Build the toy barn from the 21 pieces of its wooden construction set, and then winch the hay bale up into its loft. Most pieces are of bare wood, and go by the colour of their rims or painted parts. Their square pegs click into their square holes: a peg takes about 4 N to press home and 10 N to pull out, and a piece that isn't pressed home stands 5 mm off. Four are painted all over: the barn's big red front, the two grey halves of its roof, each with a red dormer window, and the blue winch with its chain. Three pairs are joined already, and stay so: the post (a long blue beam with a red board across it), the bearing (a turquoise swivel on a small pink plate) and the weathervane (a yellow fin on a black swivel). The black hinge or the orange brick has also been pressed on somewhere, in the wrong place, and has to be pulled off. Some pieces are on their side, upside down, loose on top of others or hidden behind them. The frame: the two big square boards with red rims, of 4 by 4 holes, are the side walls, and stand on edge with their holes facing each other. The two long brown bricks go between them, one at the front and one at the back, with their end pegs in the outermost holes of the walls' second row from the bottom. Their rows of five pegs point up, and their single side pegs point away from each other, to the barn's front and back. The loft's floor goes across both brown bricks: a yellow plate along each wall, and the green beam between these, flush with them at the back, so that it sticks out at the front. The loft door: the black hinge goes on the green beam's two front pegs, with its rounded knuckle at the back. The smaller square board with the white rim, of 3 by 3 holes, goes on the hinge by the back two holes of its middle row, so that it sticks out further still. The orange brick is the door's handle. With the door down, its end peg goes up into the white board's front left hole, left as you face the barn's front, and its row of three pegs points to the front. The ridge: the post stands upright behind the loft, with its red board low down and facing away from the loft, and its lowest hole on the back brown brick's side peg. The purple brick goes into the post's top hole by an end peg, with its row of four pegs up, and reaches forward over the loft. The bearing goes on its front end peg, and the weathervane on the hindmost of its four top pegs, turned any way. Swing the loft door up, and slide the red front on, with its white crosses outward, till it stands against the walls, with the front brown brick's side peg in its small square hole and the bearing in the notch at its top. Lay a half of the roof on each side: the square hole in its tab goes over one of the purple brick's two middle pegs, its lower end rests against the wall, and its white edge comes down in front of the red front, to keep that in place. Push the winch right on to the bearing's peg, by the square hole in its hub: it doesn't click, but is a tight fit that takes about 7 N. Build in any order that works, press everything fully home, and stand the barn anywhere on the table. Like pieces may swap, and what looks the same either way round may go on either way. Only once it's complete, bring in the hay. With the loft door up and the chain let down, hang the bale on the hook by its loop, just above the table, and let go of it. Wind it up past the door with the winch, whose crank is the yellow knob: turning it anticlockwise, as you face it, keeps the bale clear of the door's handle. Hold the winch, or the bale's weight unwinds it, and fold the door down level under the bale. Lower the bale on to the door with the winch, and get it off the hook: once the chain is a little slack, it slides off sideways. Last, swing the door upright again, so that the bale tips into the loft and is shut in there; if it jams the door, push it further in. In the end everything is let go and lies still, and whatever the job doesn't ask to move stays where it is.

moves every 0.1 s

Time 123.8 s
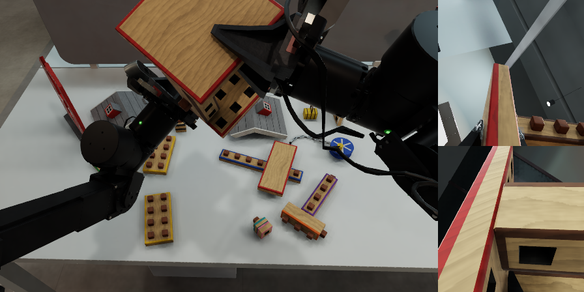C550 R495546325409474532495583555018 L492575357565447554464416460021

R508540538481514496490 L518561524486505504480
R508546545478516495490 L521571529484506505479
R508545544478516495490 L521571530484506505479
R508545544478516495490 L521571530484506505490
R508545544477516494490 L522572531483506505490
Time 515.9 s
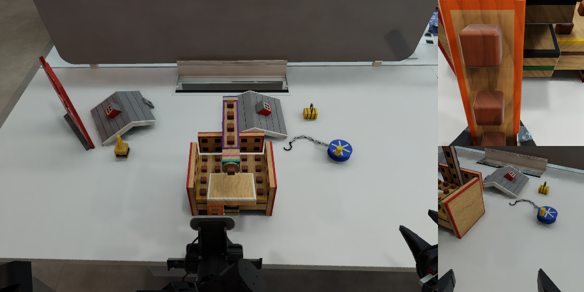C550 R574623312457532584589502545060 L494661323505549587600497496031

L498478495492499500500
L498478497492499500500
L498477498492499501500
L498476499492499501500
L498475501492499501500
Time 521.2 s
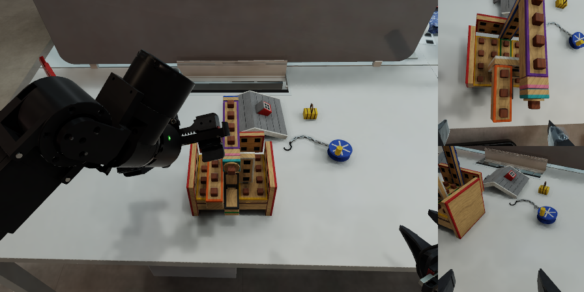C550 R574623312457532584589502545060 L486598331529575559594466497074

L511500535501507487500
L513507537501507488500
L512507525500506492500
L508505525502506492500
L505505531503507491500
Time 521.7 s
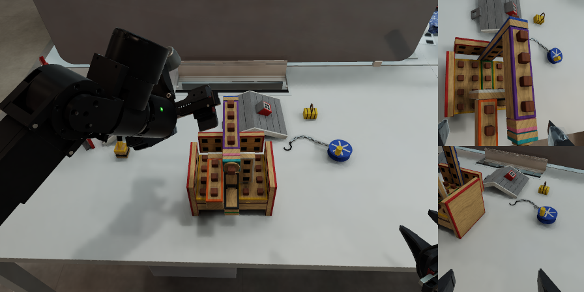C550 R574623312457532584589502545060 L487599345543568559588453491074

L502506540504507490500
L505506527503506493500
L502505524504507493500
L498503529506507492500
L493504537507507491500
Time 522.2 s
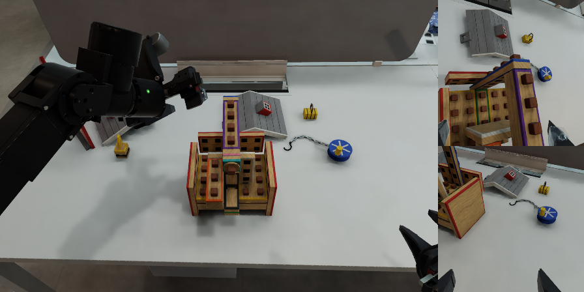C550 R574623312457532584589502545060 L484600360552559562582445484074

L498504525505506494500
L497502522506507494500
L491502525508508494500
L485503532509508493500
L491504522506506495500
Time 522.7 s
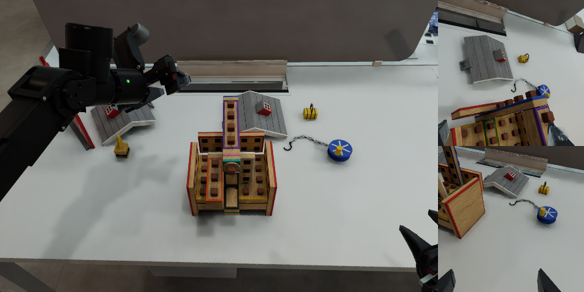C550 R574623312457532584589502545060 L476601373559548565577441475074

L491502518507507495500
L486501520510509495500
L478502526511508495500
L486503518508506496500
L487502512509507497500
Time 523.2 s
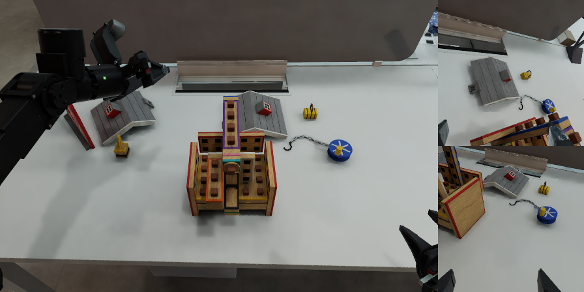C550 R574623312457532584589502545060 L467602383564537567572441464074

L481501513511509497500
L472502518512508497500
L481503512509506498500
L484503507509507499500
L480502506512509499500
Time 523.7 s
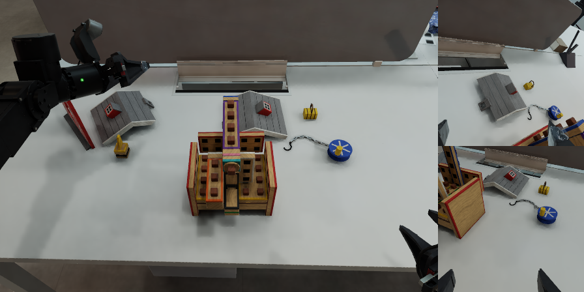C550 R574623312457532584589502545060 L455602389569525568568445451074

L469505509513508499500
L478505506509506499500
L482504501510507500500
L478504499512508501500
L468506500513508501500
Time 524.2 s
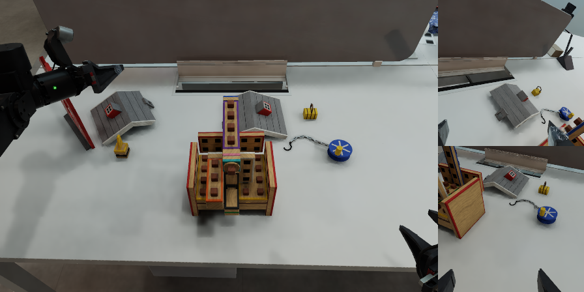C550 R574623312457532584589502545060 L440604392572515568566454440074

L477506501509505501500
L481506496510506502500
L478507493512508502500
L468509493513508503500
L476507495509505502500
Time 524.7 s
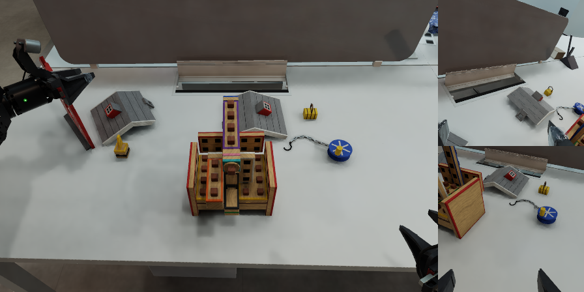C550 R574623312457532584589502545060 L425606391573507568566466433074

L481509493509506503500
L479512491510508504500
L470516490511507504500
L478513492508505503500
L484516497507506503500
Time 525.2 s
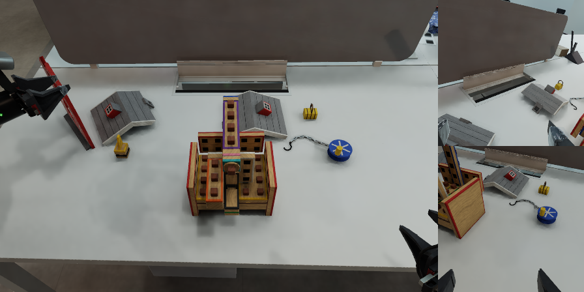C550 R574623312457532584589502545060 L412610389575502566565479427074

L485523501507506503500
L479530503507506503500
L483520500506504503500
L488520500505504503500
L488524503506505503500
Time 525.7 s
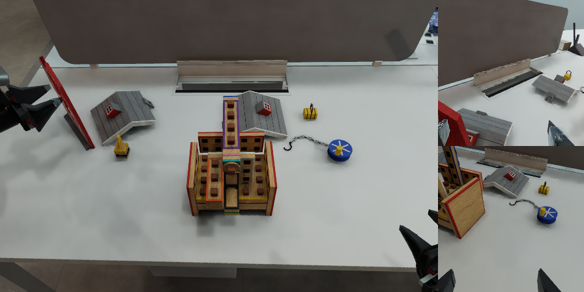C550 R574623312457532584589502545060 L404621392577499564564487424074

L485535505505505502500
L489525501503504502500
L490523499504504502500
L491524500505505503500
L490532500503505502500
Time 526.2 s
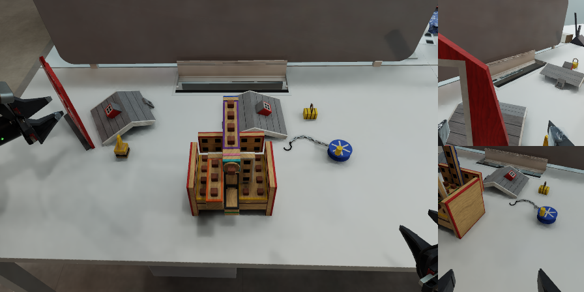C550 R574623312457532584589502545060 L397634395578498563563493422074

L490528498502504502500
L496514497503504502500
L500512498503504501500
L501514498503504501500
L502517498501504501500
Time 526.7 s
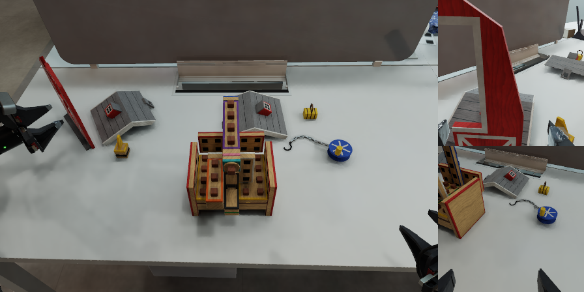C550 R574623312457532584589502545060 L394641396578498563563496422074

L502514498501504501500
L501512498501504501500
L502513497501504501500
L502512497501504501500
L501512497501504500500
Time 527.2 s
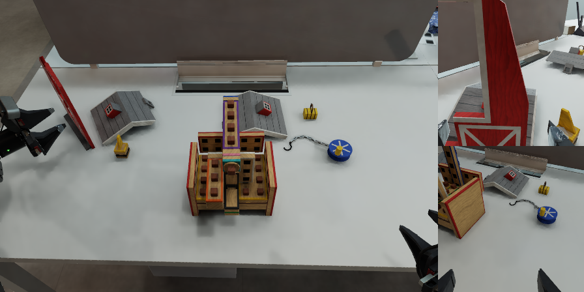C550 R574623312457532584589502545060 L394644397578498562562498422074

L501511497501504500500
L502508496500503500500
L502504495500503500500
L502504496500503500500
L502503496500503500500
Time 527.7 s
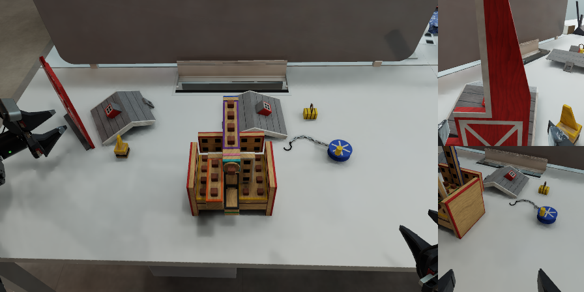C550 R574623312457532584589502545060 L394646397579498562562499421074

L502504495500503500500
L502503496
L501503498
L501503499
L501502499
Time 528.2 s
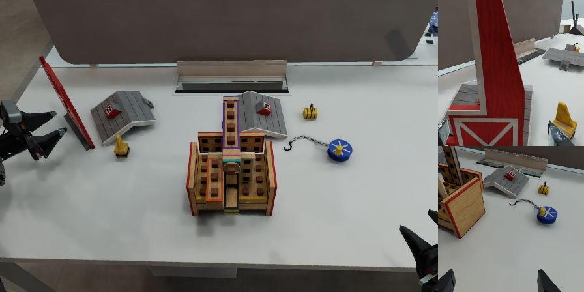C550 R574623312457532584589502545060 L394647396580498560560499420074

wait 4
L508500506
L514500511
L515500513
L511501509
L506501507
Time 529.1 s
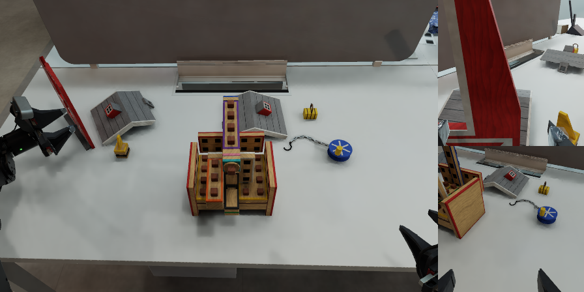C550 R574623312457532584589502545060 L400647399581497559559499419074

L504501507
L505500508
L506501508
L507501507
L506501507
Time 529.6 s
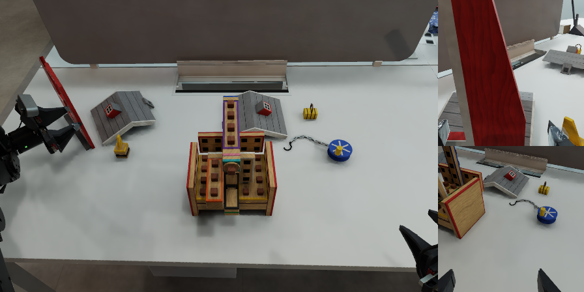C550 R574623312457532584589502545060 L402647401581498559559499419074

L506500507
L503500505
L501500503
L500500502
L500500502
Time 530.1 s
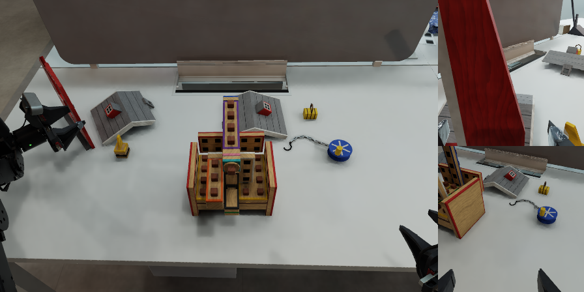C550 R574623312457532584589502545060 L404647402581498559559499419074

L499500502
L499500502
hold
hold
hold
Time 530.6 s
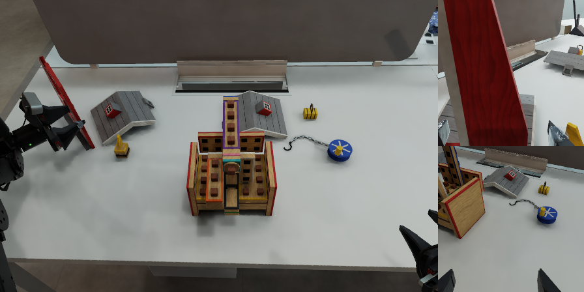C550 R574623312457532584589502545060 L404647403580498560560498420074

L500500500501501500460
L500500500501501500460
L500500500500501500460
L501499500500500500460
L501499500500500500460
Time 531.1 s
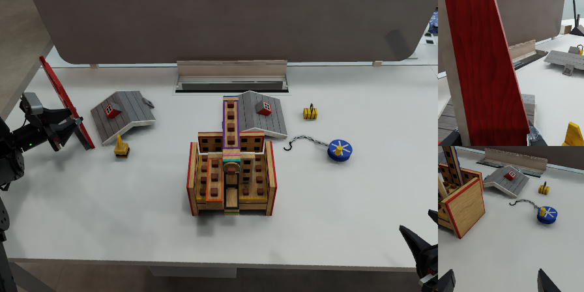C550 R574623312457532584589502545060 L404647403580498559559498420044

L500500499500500500460
hold
hold
hold
hold
L504487502500500500490
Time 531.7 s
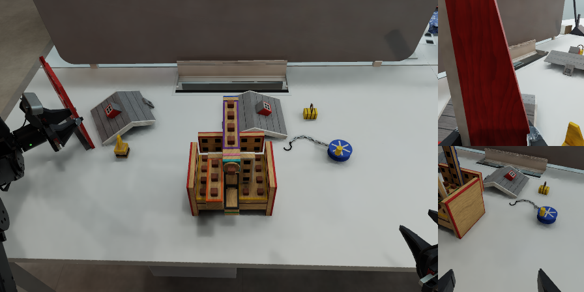C550 R574623312457532584589502545060 L404647403580498560560498420044

L507474505501499501490
L516461512503495502490
L527453517506493504490
L539453521509491505490
L543458522509489505490
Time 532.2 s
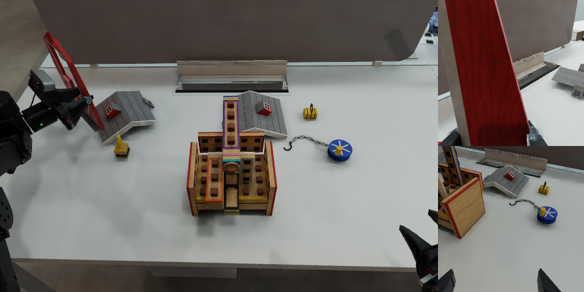C550 R574623312457532584589502545060 L416633409575498566566501425044

L543460520509488504490
L542458517509487504490
L541455512510486504490
L541453509510485504490
L541452504511485503490
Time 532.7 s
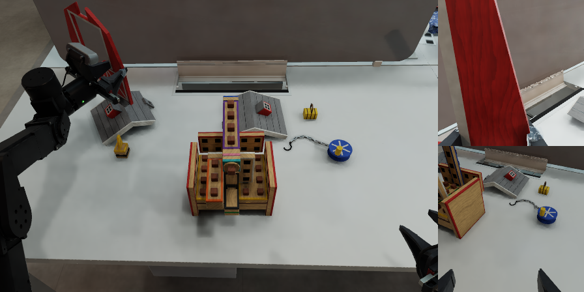C550 R574623312457532584589502545060 L439617416561496579579510439044

L540452500511485502490
L540450494511485502490
L537449489510484501490
L534448483510483500490
L533450479510483500490
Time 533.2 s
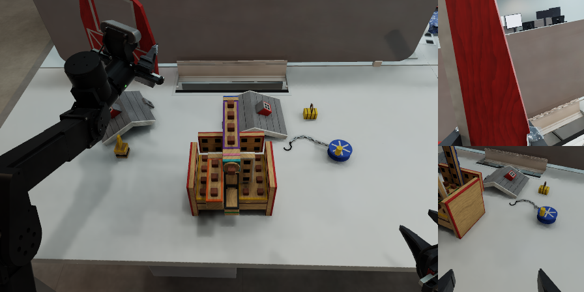C550 R574623312457532584589502545060 L460600411543488590590516459044

L530452472509483499490
L527453468508483499490
L521454462507482498490
L518456458507482497490
L511464461506484496490
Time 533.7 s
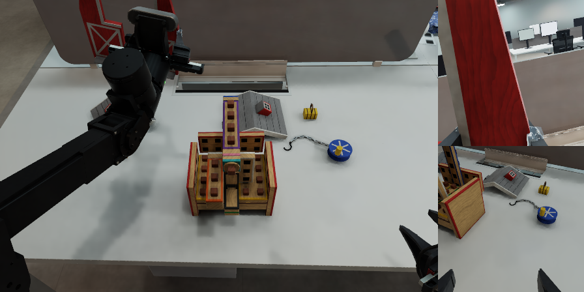C550 R574623312457532584589502545060 L475582394519481596597516484044

L505471465504486497490
L502475466503487497490
L498480478503491498490
L498482477503492497490
L500484471502491497490
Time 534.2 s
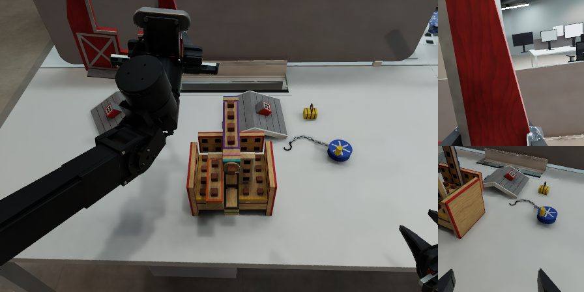C550 R574623312457532584589502545060 L476576381503480598599513500044

L500480463502489496490
L500482474503494497490
L498489475501493497490
L499495470499491497490
L502494462498490496490
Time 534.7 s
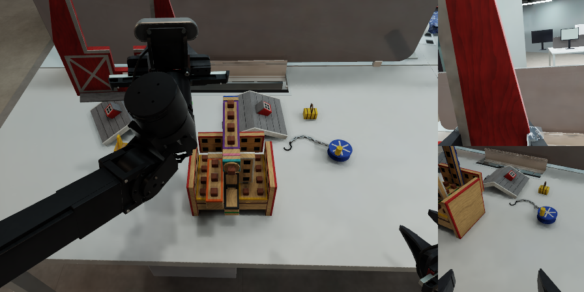C550 R574623312457532584589502545060 L478572366490481598599508512044

L501493475499494497490
L503503480498495498490
L508513477496494499490
L514516470495494499490
L508507480498496498490
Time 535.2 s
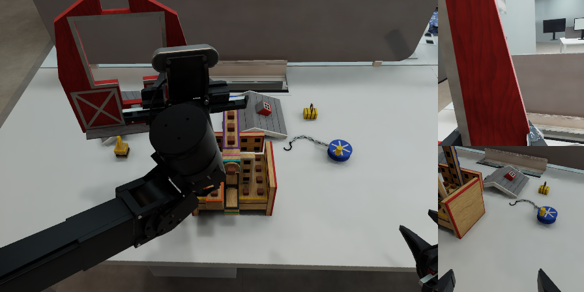C550 R574623312457532584589502545060 L483577354482487597598507519044

L505507481498496498490
L507512477497495499490
L512515473496496499490
L511515473496496499490
L509516473496495500490
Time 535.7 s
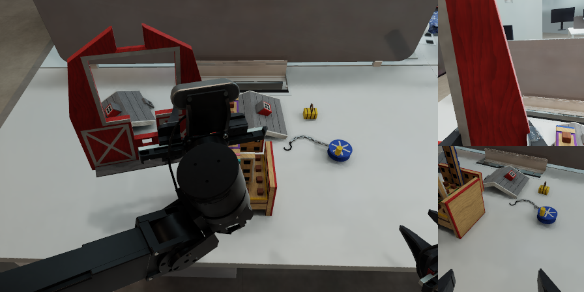C550 R574623312457532584589502545060 L487584342475493597597508525044

L506514475496495500490
L504511479497496500490
L504510483498497501490
L503509485498497501490
L504507487498497501490
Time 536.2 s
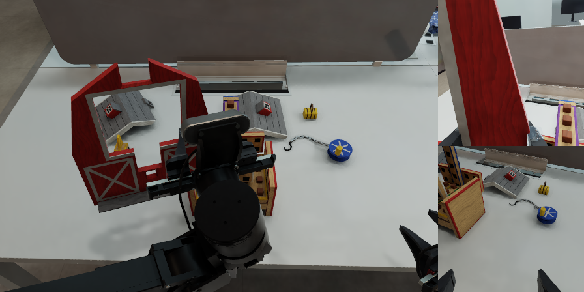C550 R574623312457532584589502545060 L488589333470497595595508530044

L505508487498498501490
L506510488
L506511489499499501490
L507512491
L507512491
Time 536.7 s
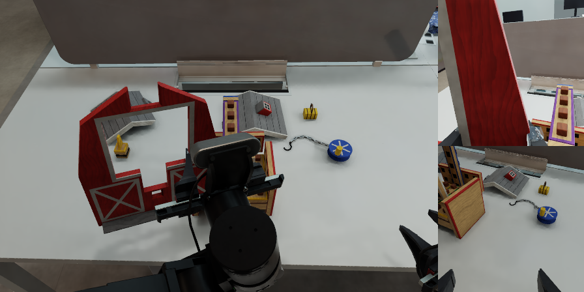C550 R574623312457532584589502545060 L491594327469499595595509531044

L513517492500501500490
L518523494500503500490
L523529498501505500490
L525530501501506498490
L525526502502506497490
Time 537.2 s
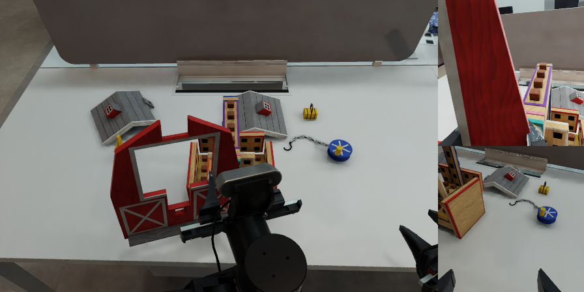C550 R574623312457532584589502545060 L500606325474499597596508526044

L524527502502507497490
L523529502502507496490
L524531501502508497490
L516519501501506498490
L515519500501506498490
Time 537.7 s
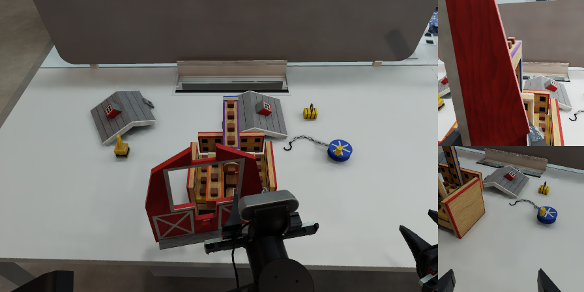C550 R574623312457532584589502545060 L509618325484498599599503516044

L517525499501506497490
L521534499501508497490
L515522499501506497490
L513521499501506497490
L512525499501506497490
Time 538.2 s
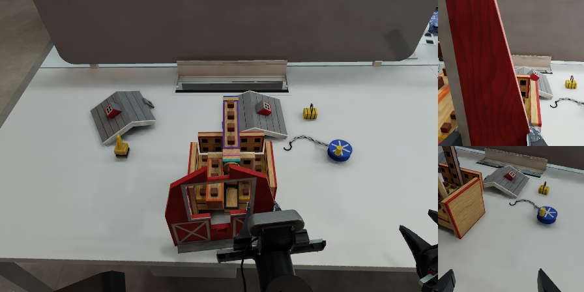C550 R574623312457532584589502545060 L515631324493497600600499507044

L513529499501507498490
L512524499501506498490
L509517501501504498490
L506514503501503499490
L504512504
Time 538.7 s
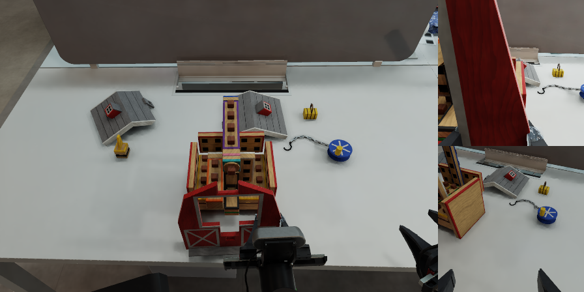C550 R574623312457532584589502545060 L519641324501496600600497499044

L504510503501502501490
L503508503
L503507503500502501490
L503507503
L503509503
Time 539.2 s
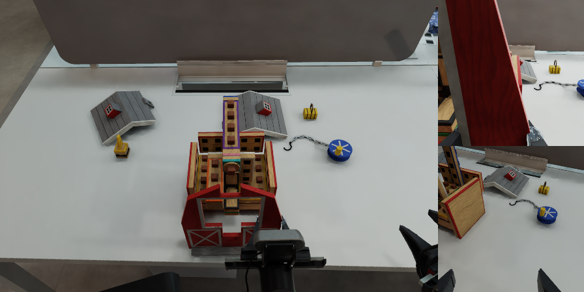C550 R574623312457532584589502545060 L520645325503496600600498497044

L502508503501501501490
L502503502
L502500501
hold
hold
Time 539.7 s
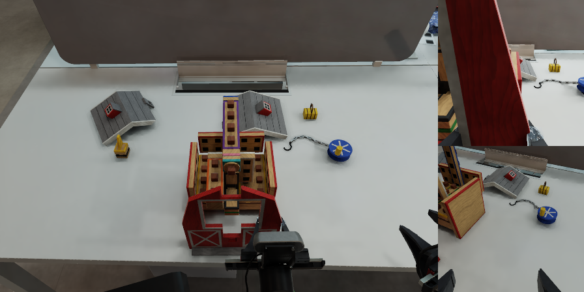C550 R574623312457532584589502545060 L521646325503495600600498497044

hold
hold
hold
hold
hold
L500500505
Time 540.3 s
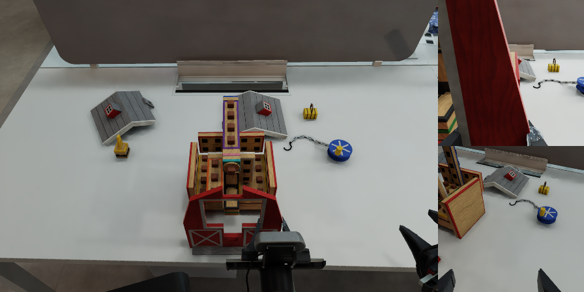C550 R574623312457532584589502545060 L521646325504495600600498496044

L500500509
L499501510
L500502506
L501502505
L501502506
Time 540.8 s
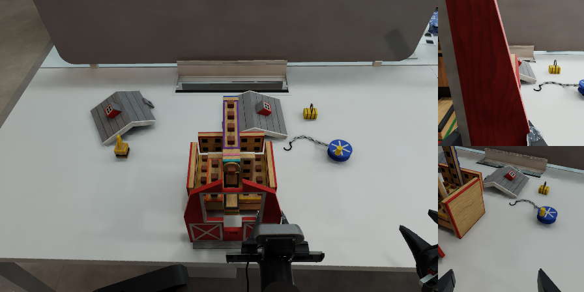C550 R574623312457532584589502545060 L521646329504495600600498496044

L500502508499501501490
L500502508
L500501505
hold
hold
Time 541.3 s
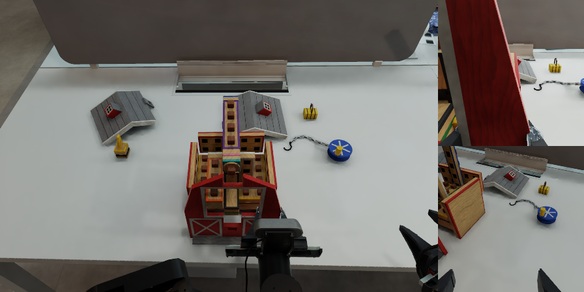C550 R574623312457532584589502545060 L521647331505496600600500495044

hold
L499498503501500499490
L499498506
L499497508501499498490
L500499505
hold
